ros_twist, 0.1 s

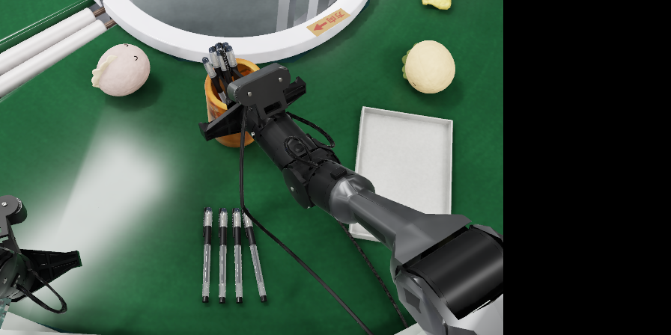R 507 10 145, 83 50 -24, -51 86 2, 20. L 227 286 76, 23 12 -97, -30 95 5, 9. Camera 7 -9 850, 45 -1 -89, 0 -100 2

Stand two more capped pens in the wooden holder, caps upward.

right_twist: {linear: {x: -0.091, y: -0.052, z: 0.090}, angular: {x: 0.00, y: 0.00, z: 0.00}}
right_gripper: {position: 0.019}
left_twist: {linear: {x: 0.000, y: 0.000, z: 0.000}, angular: {x: 0.00, y: 0.00, z: 0.00}}
left_gripper: {position: 0.009}
